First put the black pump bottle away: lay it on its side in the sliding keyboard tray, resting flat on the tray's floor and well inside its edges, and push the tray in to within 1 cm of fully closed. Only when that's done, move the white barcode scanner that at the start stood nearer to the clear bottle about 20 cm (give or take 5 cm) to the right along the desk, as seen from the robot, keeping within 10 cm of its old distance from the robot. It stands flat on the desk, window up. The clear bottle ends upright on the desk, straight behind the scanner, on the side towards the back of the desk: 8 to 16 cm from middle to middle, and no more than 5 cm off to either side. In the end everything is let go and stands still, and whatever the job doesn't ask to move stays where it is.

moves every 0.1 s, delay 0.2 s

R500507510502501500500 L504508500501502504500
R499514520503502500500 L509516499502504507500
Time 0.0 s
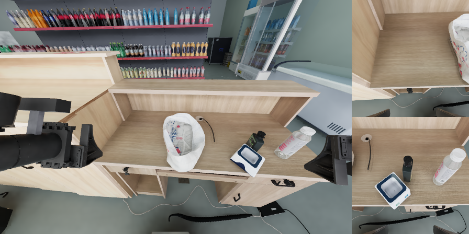C539 R600568286505570572600501493074 L436569299505571571600501491074

R499524531505504500500 L513526499503507511500
R500537537503505500500 L514536496502508515500
R499547538501506500500 L511538498503507517500
R499547539502507501500 L509536500504506517500
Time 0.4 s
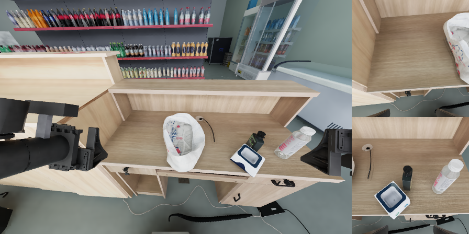C539 R600567292506564577600500492074 L441572299506569573599506486074

R499542539505508501500 L507532501506506518500
R499539540506508501500 L507530502507506518500
R500532530504507500500 L503522502506504514500
R500534529504507500500 L504525502506505515500
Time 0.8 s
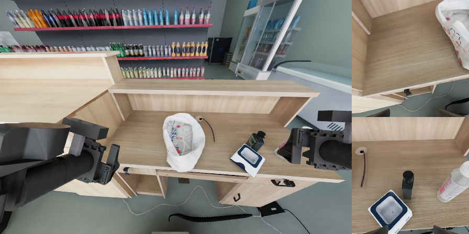C539 R600577304509561579599501488074 L447582298504568573595520477074

R501536530505507500500 L507530502507506517500
R500539528504507501500 L509534499505507518500
R501542522501505501500 L511541498504508520500
R502539515499504501500 L511543501505508522500
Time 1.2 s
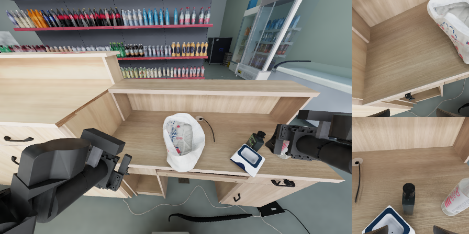C539 R600582314514554583599501483074 L451588299502563578590533471074

R502531510499503501500 L508538500505506519500
R501527503497503501500 L508540499505507520500
R501524499496503501500 L509538501507507520500
R501524496496503501500 L508533501506506518500
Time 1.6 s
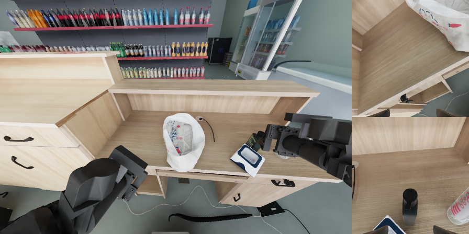C539 R600587321515551585598502481074 L458599298500560580580548464074

R500524495495502501500 L509537499506507519500
R500525495495502501500 L510536501508507520500
R500527494494502501500 L508532501507506518500
R500525494494502501500 L508535499506508519500
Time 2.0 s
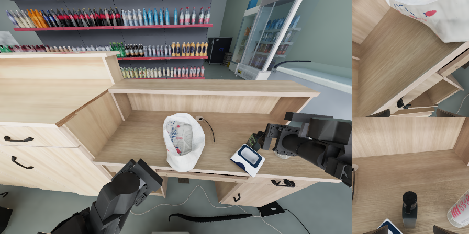C539 R601586322516549586598502481074 L464609298499555583568562460074

R499520494495501501500 L509532501508508519500
R499509496 L507528500507507517500
R498501498 L509532498507508519500
L509531500508508519500
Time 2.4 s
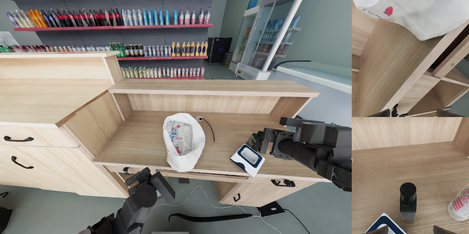C539 R601593320517554583598502479074 L470620299498551586553574458074

L507528500507507517500
L510528501507508518500
L516524506510509517500
L516520507509508515500
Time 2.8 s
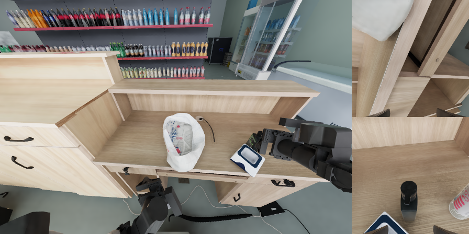C539 R600593320517554583598502479074 L474633298498547588535583456074

L516524505508509517500
L516524506509509518500
L514523506508508516500
L511522508506507515500
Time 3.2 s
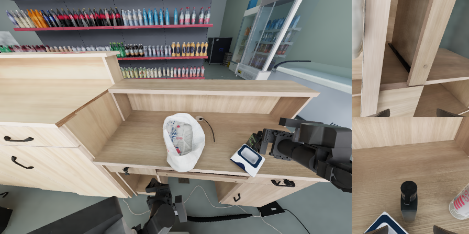C539 R600593320517554583598502479074 L481641300501541591518589459074

L507515511505505512500
L507513514505504511500
L503514511503503510500
L499516507501502510500
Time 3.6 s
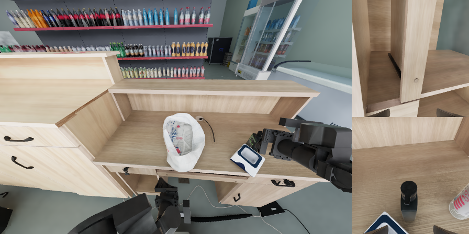C539 R600593320517554583598502479074 L487648304504536593506593464074

L494515503500501509500
L492514504499501508500
L491512504498500507500
L492512505498500506500
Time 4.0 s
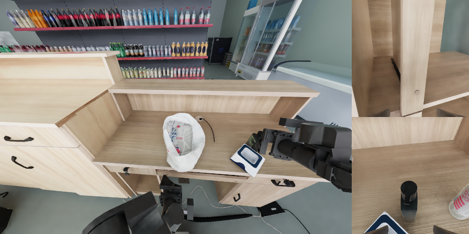C539 R600593320517554583598502479074 L491649307506533594501595467074

L494514505498501505500
L494516504497501506500
L493518503496502506500
L493517500496502506500
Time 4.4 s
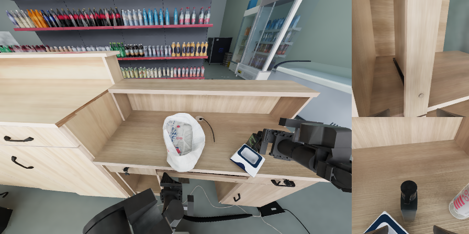C539 R600593320517554582598502479074 L491648310504531595501595469074

L493517498496502506500
L493517496496502506500
L492517495496502506500
L493517495496501506500
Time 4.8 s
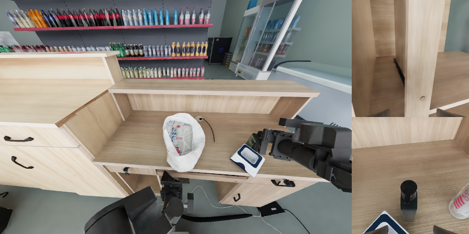C539 R600593320517554582598502479074 L491649311504530595501595470074

L493516495496501506500
L493514496496501505500
L495509498497501504500
L497505498498501503500
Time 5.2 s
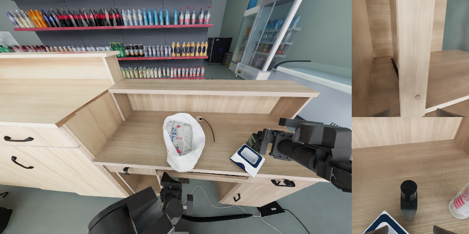C539 R600593320517554582598502479074 L490651311504532595498595468074

L497504498
L498504497
L498503498
L498503498
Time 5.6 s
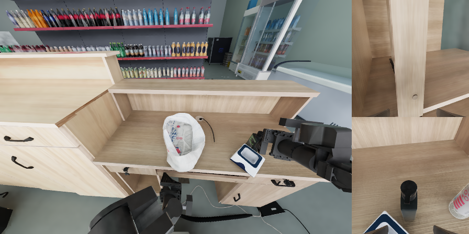C539 R600593320517554582598502479074 L490652311505533594496594467074

L498503498
L498502498
L498501498
L499501498
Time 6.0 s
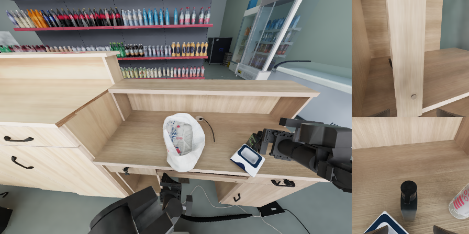C539 R600593320517554582598502479074 L490653311505534594495594467074

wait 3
R502503508 L500502506
R504507516 L501504512
R505511524 L502507518
R505515529 L504507521
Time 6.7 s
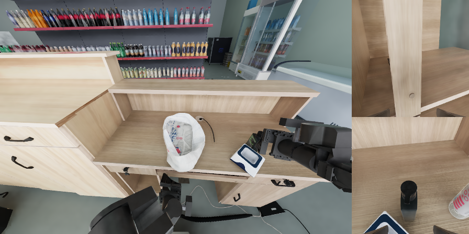C539 R600593320517554583598502479074 L489654310504535594494594466074

R504517524 L506503518
R506516521 L507500516
R507511522 L506500514
R508509523 L505500515
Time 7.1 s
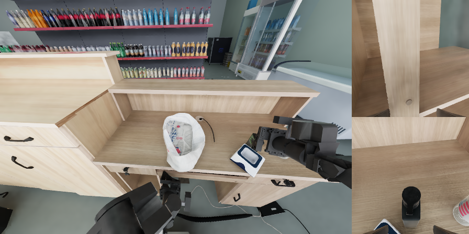C539 R601596325517555582598502479074 L488656314503534594494594466074

R507509522 L504500514
R505509518 L503500511
R504509518 L504498511
R504509518 L505496512
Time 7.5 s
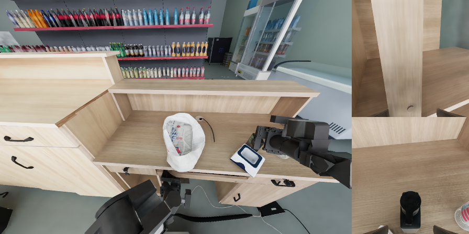C539 R602598328517555581598502478074 L489657317504535594494594465074

R503509520 L505495514
R503509519 L505494515
R503508517 L505494513
R503507514 L506494510
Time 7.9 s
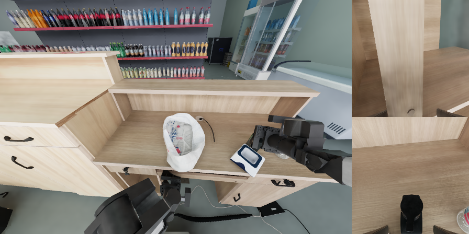C539 R602599330517555581598502478074 L489657319504536593494593465074

R503506513 L506494508
R503506512 L506494508
R503506512 L506493508502500498500
R503506512 L506493508502500497500
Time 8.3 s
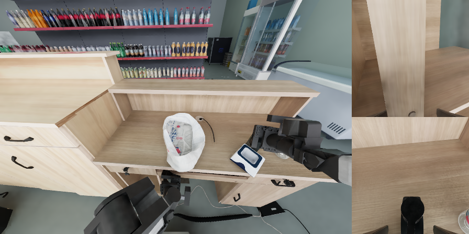C539 R602599331517555581598502478074 L489657320504536593493593464074

R503506510 L505494507502500498500
R502504506 L502495505
R500500503 L501496503
R499498502 L500497501
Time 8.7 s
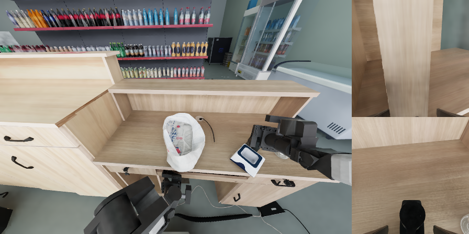C539 R603601333517555582598502478074 L490656321504535594494594465074

R499498501 L501498501
L501497501
L501498501
L501498501
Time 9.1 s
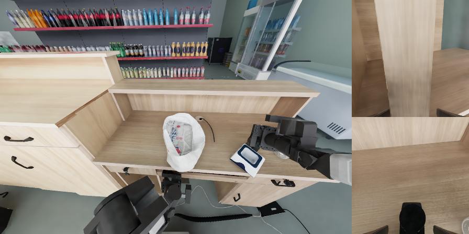C539 R603601334517554583598502479074 L490656321504535594494594466074

L501498500
L501498501
L501498501
L501498500
L501498500
L501498500
L501498500
L501498500
L501498500
L501498500
L501498500
R500500499499500500460 L501498500500500499465
R500501499499500500460 L501498500500500499465
R500501499499500500461 L501498500500500499479
R500501499499500500483 L500502499499500500493
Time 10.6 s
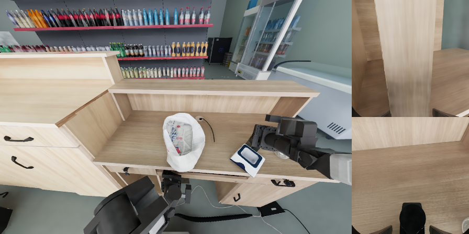C539 R603600334517554583598502479050 L490655322504534594495594466054

R500501499499500500490 L500503499499500500493
R500501499499500500490 L500502499499500500493
R500501499499500500491 L500502499
R500488499 L499503493
R500475500 L499503487
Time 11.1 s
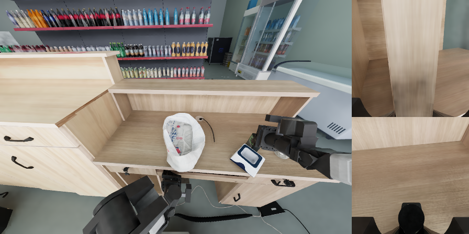C539 R603600334517554583598502479032 L490655322504534594495594467048

R505462501500500501490 L497503481
R510449503502501503490 L496503474
R513440505504501504490 L495503470
R516434500505502507490 L495503464
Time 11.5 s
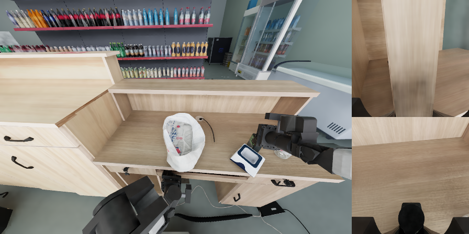C539 R603599333516559579598501479032 L490655321504534594495594466048

R515433493504502510490 L494503461
R511436489503502512490 L494503460
R499446477503503515490 L494503460
R486457466502503517490 L494503460
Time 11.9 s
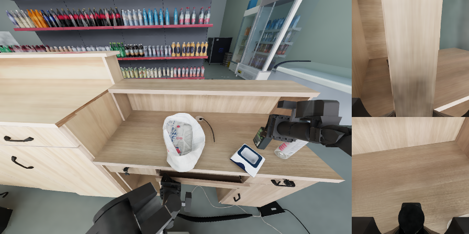C539 R609587334515562577597506477032 L489655313505534594495594466048

R477468458501503519490 L494503460
R472478455501503519490 L494503460
R472489454499503519490 L494503461
R472495454498503519490 L495504461
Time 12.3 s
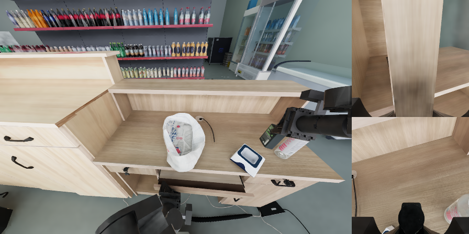C539 R608576326509564576594519473032 L488655302504534594495594466048

R477495467500503515490 L495503470
R476492468501503515490 L496503470
R475490467502504515490 L496504469
R472490461502504517490 L495504464
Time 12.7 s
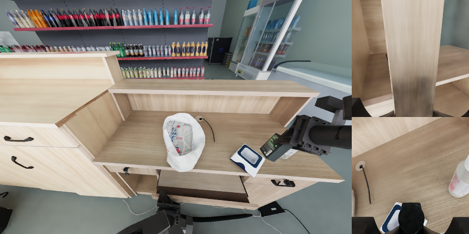C539 R602577313501570572590531468032 L488655293503533594495594467048

R477490469502503514490 L497503470
R475490469502502514490 L498503470
R473493468502502515490 L497504470
R469496460500503517490 L495504467
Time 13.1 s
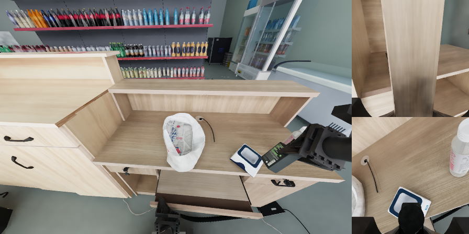C539 R598576303496571570584540464032 L487655286503533594495594467048

R473495468501502514490 L497504472
R471497470501502516490 L498504473
R470501470500503517490 L497504474
R468505465499503519490 L496504474
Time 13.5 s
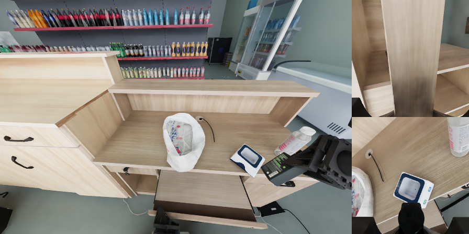C539 R593576292490572569577549460032 L486655278502533594496594467048

R466512469498504522490 L497504475
R466518474498504524490 L498504477
R471518483499504521490 L497505481
R473521497501503520490 L497505487
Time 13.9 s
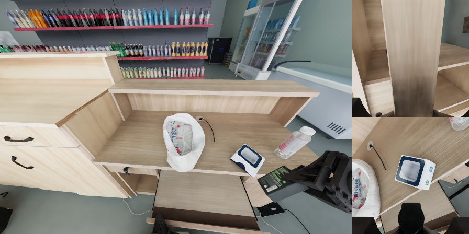C539 R586581282482573566567558454032 L486655272502533595496594468048

R475520509504504520490 L498504491
R476522516506504521490 L498504493
R477528519505504521490 L498504494
R477531521504503521490 L498504494
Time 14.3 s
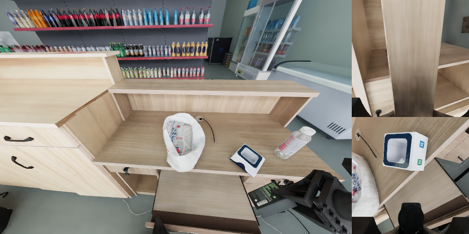C539 R581592277472575560554564446032 L486655270502532595496595468048

R478530523505503520490 L498504494
R482516521508502516490 L499504495
R482514522509503516490 L499504495
R481516522508503517490 L499504496
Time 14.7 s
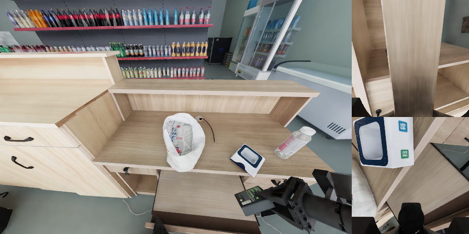C539 R577607279464574557540568439032 L486655269502532595496595468048

R479524522506503519490 L499504496
R481518516506502516490 L500504496
R481516515507502517490 L500504496
R480514519508502518490 L500504496
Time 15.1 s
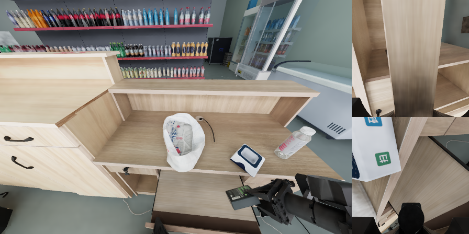C539 R574619283457570557529570435032 L486655269502532595496595468048

R479520521507502519490 L500504496
R482513514507501516490 L500504496
R484507514508501514490 L500504496
R486501515510501512490 L500504496
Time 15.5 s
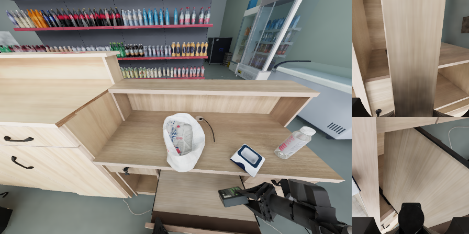C539 R571631286451566557516571431032 L486655269502532595496595468048

R486503515509500511490 L500504497
R487502512508500510490 L500504497
R488497514509499509490 L501504497
R490489516510499507490 L501504497
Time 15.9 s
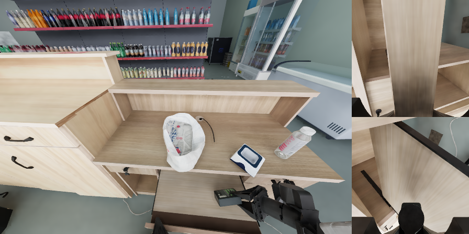C539 R569639287448563557509571430032 L486655269502532595496595468048

R491488515510499506490 L501504497
R492488513509498505490 L500504497
R492493510508498505490 L500504497
R492495508507498505490 L501504497
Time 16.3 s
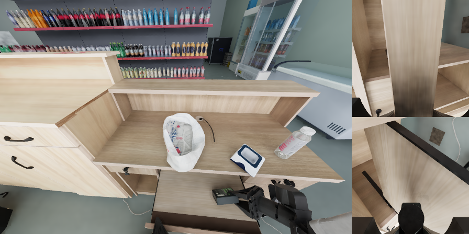C539 R568642289446560559506573431032 L486655269502532595496595468048

R492496507507498505490 L501504497
R492494507507498504490 L501504497
R493490507507498504490 L500504497
R494489506506499503490 L500504497
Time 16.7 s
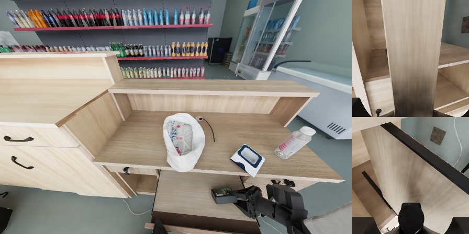C539 R568645290445559559505573432032 L486655269502532595496595468048

R494490505506499503490 L501504497
R494489505506499503490 L501504497
R494490505506499503490 L501504497
R494490504505499503490 L500504497
